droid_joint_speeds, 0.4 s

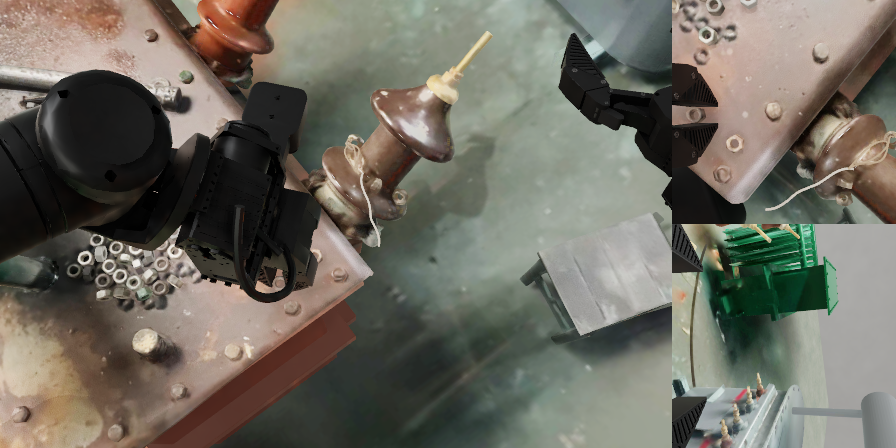R joints 2 -9 -3 -120 -7 37 7, 594 -245 140, 96 12 -26, 13 -99 2, 108. L joints 92 140 75 -95 149 48 60, 405 117 17, 0 0 -100, -34 -94 0, 16. Camera 215 80 670, 35 -4 -94, -11 -99 0

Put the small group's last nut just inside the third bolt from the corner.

[0.00, 0.00, 0.00, 0.00, 0.00, 0.00, 0.00, 0.00, -0.04, -0.01, 0.01, -0.02, 0.05, 0.02, 0.03, 0.71]
